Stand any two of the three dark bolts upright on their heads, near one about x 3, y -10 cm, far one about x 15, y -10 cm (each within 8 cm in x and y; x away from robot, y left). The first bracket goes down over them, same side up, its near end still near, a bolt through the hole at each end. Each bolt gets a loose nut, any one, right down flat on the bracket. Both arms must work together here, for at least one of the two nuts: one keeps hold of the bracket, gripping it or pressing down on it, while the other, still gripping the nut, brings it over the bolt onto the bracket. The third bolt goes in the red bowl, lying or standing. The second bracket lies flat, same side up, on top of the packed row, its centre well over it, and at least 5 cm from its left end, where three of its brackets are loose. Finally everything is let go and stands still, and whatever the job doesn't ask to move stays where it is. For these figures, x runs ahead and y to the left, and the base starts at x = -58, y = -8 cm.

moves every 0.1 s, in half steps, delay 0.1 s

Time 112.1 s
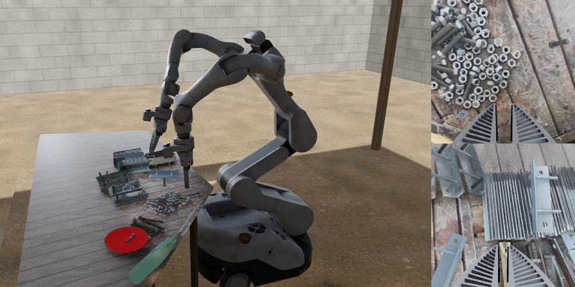C520 R415694741470595493469497595012e456568818 L465708665505599511491490599021e510559636 E500539

R510502501 L513506494496498486500
R506502500e499486491 L511506493498498489500
R502502501e500484489 L510506495498498489500
R501498496 L510504497499498491500
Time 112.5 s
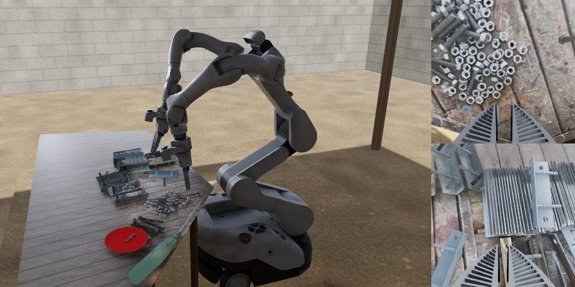C520 R417695742470595493470497595012e456567818 L466710664514599509488493599021e505561640 E500539

R503500499 L510504497498498493500
R504502499 L510504495499498491500
R506502500 L510504495499498491500
R506502502 L510504497500498494500
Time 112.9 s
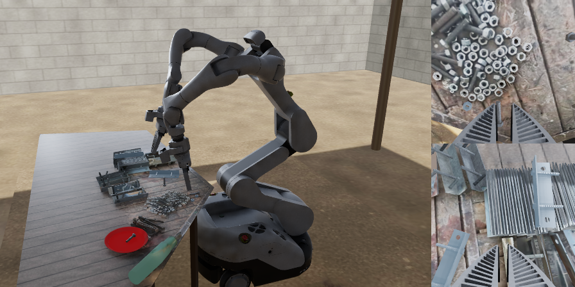C520 R418694741469595493469497595012e456566817 L467710664518598508486494599021e503563643 E500539

R506502502 L510502497500498494500
R503502503499500502500 L510502497498498493500
R503502503 L508502494498500493500
R502500501e499490491 L508504496498500493500
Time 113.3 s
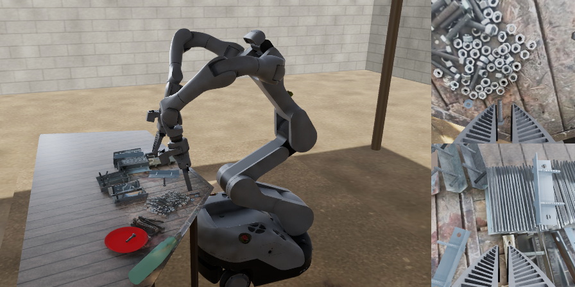C520 R419695741469595493469497595012e456566817 L468711663522597508485495599021e501565645 E500539

Re500488489 L509504499500498494500
R501498498 L510502497500498494500e495518502
R503500499 L510502497498498493500
R504502499 L510504497499498491500
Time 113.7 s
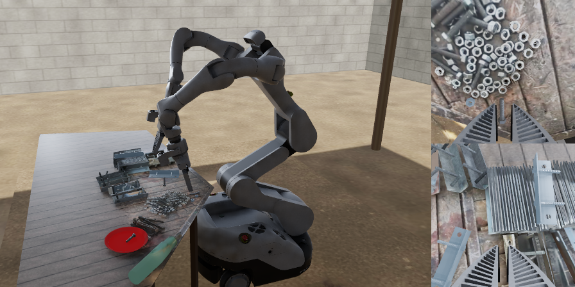C520 R419695741469595492469497595012e456565817 L469711662526596508483497599021e499567647 E500539

R504502499 L510504497501500492500
R504502501 L508502496
L506500502
L503500503
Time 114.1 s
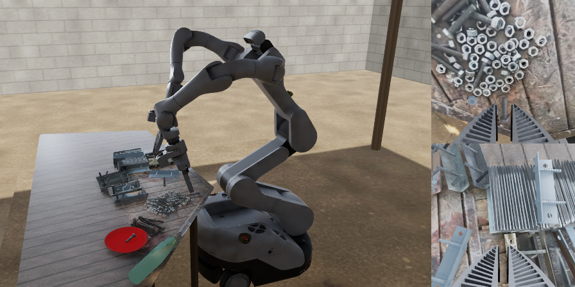C520 R420695740468595492469497595012e456565817 L470712661529595508483497598021e497570649 E500539

L503500503
L503500503
hold
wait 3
L500504500500500500491
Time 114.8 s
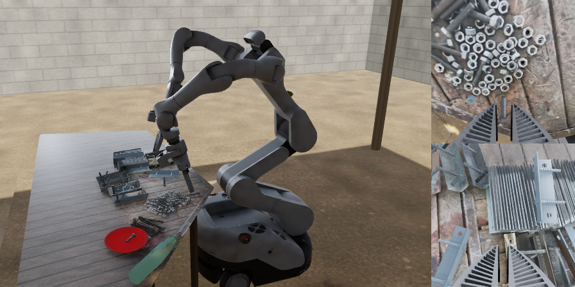C520 R420695741468595492469497595012e456565817 L470712662529595508483497598021e497570649 E500539

L500508500500500500491
L501508498498500499495
L499508496
L499508496
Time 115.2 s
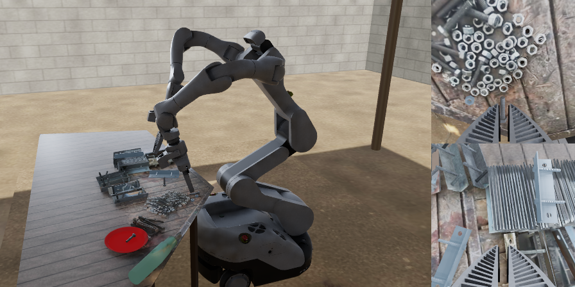C520 R420695741468595492469497595012e456565817 L470713662530595508483497598012e497571649 E500539

L499508496
L497508497
L496508494
L496508494
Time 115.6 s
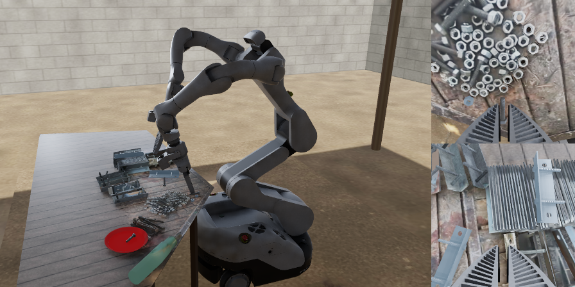C520 R420695741468595492469497595012e456565817 L471714662530595508483497598012e497572650 E500539

L495508496
L495508496
L495506496
L495506496
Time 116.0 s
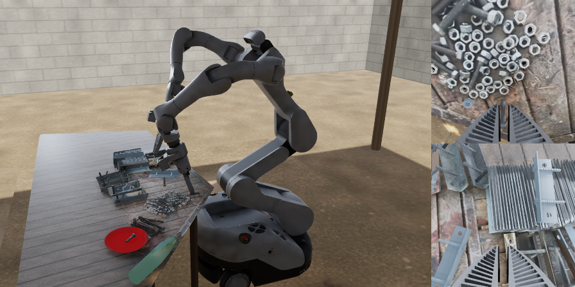C520 R420695741468595492469497595012e456565817 L471715662530595508483497598012e496573650 E500539

L496508494
L496508494
L495506496
L495504496
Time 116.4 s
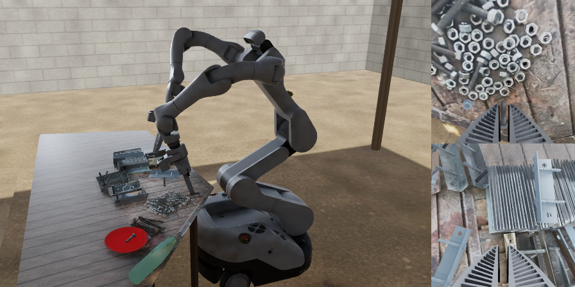C520 R420695741468595492469497595012e456565817 L471716662530595508483497598012e496574650 E500539

L495502496e505502491
L495502496e505502491
L501502492
L498500495
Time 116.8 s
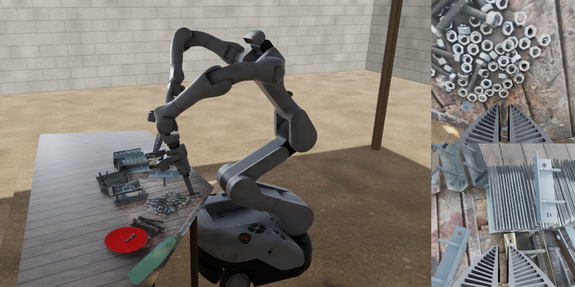C520 R420695741468595492469497595012e456565817 L470717662530595508483497598012e497574649 E500539

L497500497
hold
hold
hold
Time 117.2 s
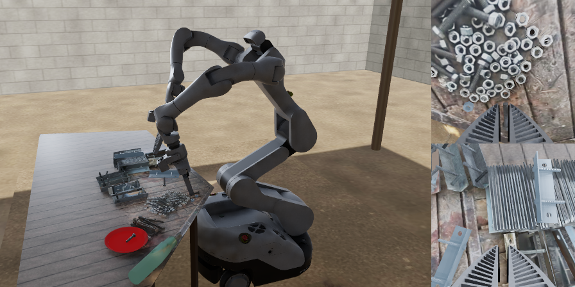C520 R420695741468595492469497595012e456565817 L470717662530595507483498598012e497574649 E500539

hold
L500500500500500500495
L500500500500500500495
L500500500500500500495
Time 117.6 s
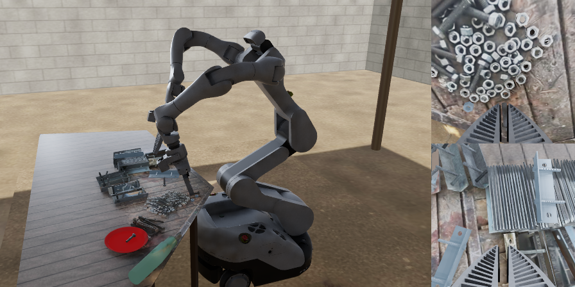C520 R420695741468595492469497595012e456565817 L470717662530595507483498598008e497574649 E500539

L500500500500500500495
L500500500500500500495
L500500500500500500495
L500500500500500500495
L500500500500500500507
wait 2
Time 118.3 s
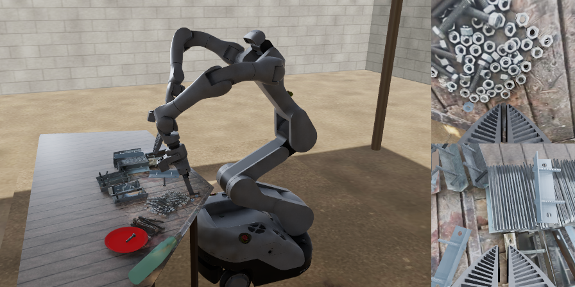C520 R420695741468595492469497595012e456565817 L470717662530595507483498598005e497574649 E500539

hold
L499480502503506516490
L497462501505510534494
L490454516510508539494
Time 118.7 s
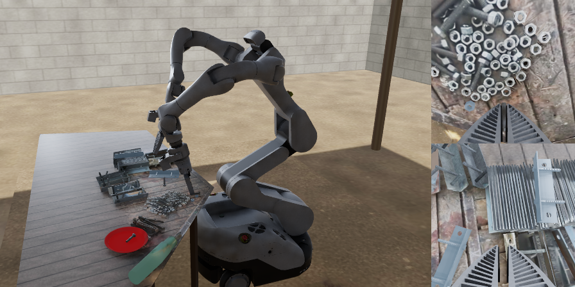C520 R420695741468595493469497595012e456565817 L471715661523597507487496599005e501570644 E500539

L487460525510508539494
L492474529508508537494
L493480533509508535494
L496486524507504523494
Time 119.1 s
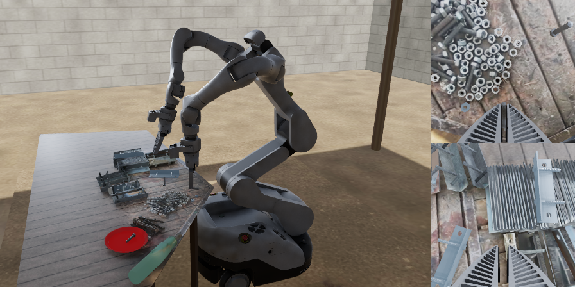C520 R420695741468595493469497595012e456565817 L469709665497599510497490599005e520561627 E500539

L495488526507504523494
L493490527506508532494
L500492525507506523494
L499490527507504523494
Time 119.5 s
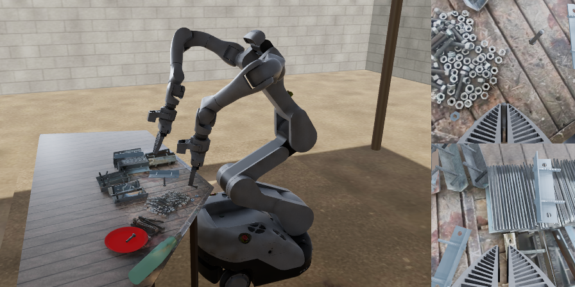C520 R420695741468595492469497595012e456565817 L468707670479597514505487599005e534564619 E500539

L494492530507508530494
L499492527507504522494
L498494525507504522494
L496496528507508530494e564538486
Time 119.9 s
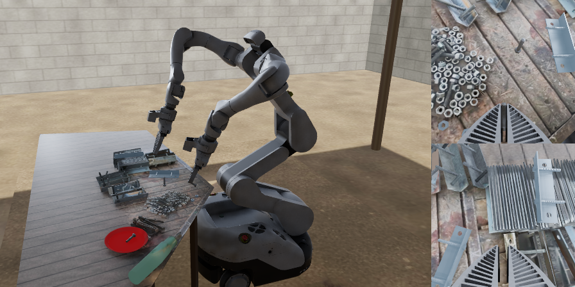C520 R420695741468595492469497595012e456565817 L467705674463591518513485598005e546569614 E500539

L502498526505504521494e543524492
L490488524507504523494
L493492527506510532494
L500496523505506521494
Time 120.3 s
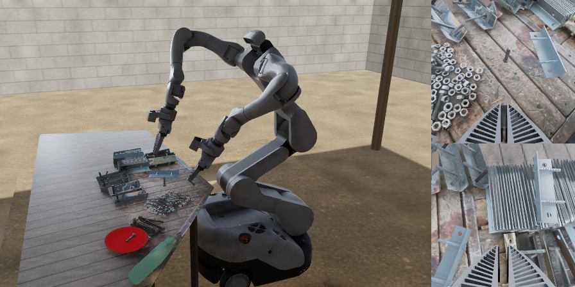C520 R420695741468595492469497595012e456565817 L467704679447582523522486597005e557576613 E500539

L500496523508504520494
L498496529507508530494
L500500517505504521494
L503504520506506519494
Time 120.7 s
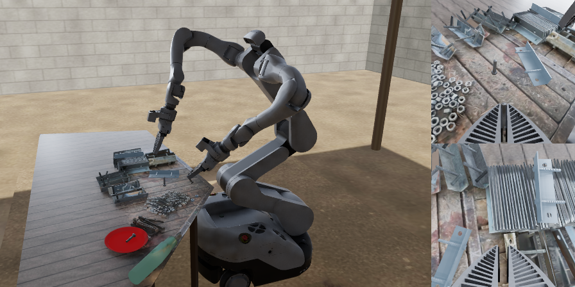C520 R420695741468595492469497595012e456565817 L466703684434570529529488595005e564584613 E500539

L500502523505508527494
L510508525506506519494
L515516524505506515494
L507510522503508520494
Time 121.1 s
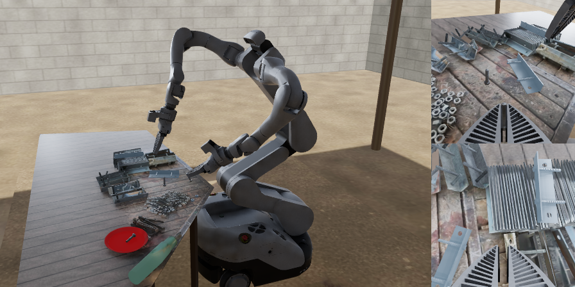C520 R420695741468595492469497595012e456565817 L465701687425556534535490593005e559590613 E500539

L512514525504508518494
L514514520503506510494
L512512519503506510494
L503506516503506516494
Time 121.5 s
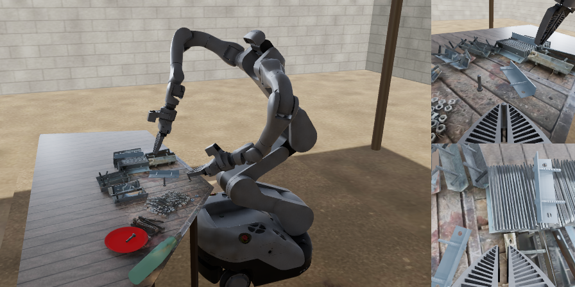C520 R420695741468595492469497595012e456565817 L466702691420546539540494591005e552597614 E500539

L509512518504506514494
L510514519502504511494
L507510515503504510494
L509508512502504505494
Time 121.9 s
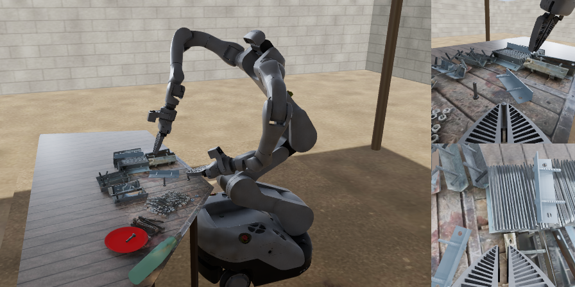C520 R420695741468595492469497595012e456565817 L466702693417536542544497590005e547605617 E500539

L506508508501502504494
L500508506501502504494
L504510508502502505494
L502508507
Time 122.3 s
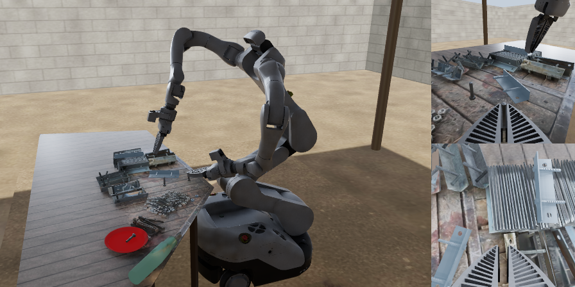C520 R420695741468595492469497595012e456565817 L466703695416532543545498589005e545609618 E500539

L506510508501502503494
L502506507501504504494
L502508505
L500506506501502504494
